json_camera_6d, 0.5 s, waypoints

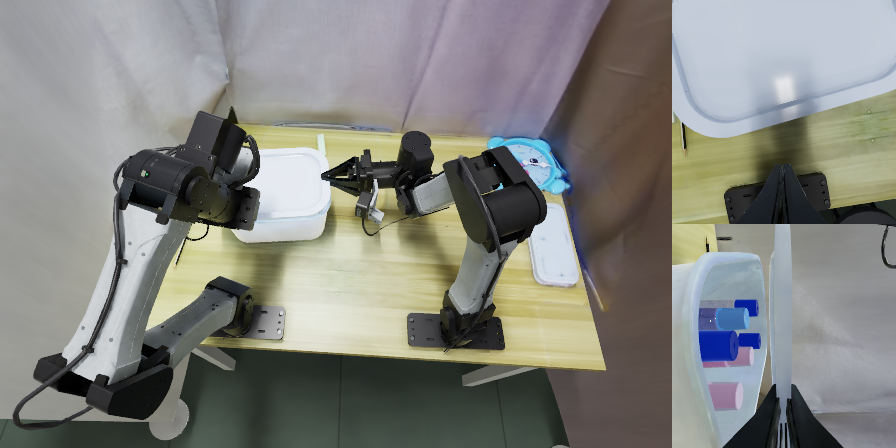R -17 -95 798, -100 6 -3, 0 -49 -87, 6. L -167 -22 666, 7 10 99, 98 18 -8, 2. Camera 833, 2 -47 -88
{"right": {"position": [-0.017, -0.095, 0.798], "rotation": [0.069, 0.871, -0.486, 0.002, -0.487, -0.873], "gripper": 0.006}, "left": {"position": [-0.167, -0.022, 0.666], "rotation": [0.189, -0.978, 0.083, 0.980, 0.183, -0.083], "gripper": 0.002}}

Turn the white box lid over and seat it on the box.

{"right": {"position": [-0.014, -0.096, 0.800], "rotation": [0.067, 0.868, -0.492, -0.003, -0.493, -0.870], "gripper": 0.000}, "left": {"position": [-0.167, -0.022, 0.666], "rotation": [0.188, -0.979, 0.083, 0.980, 0.181, -0.082], "gripper": 0.001}}
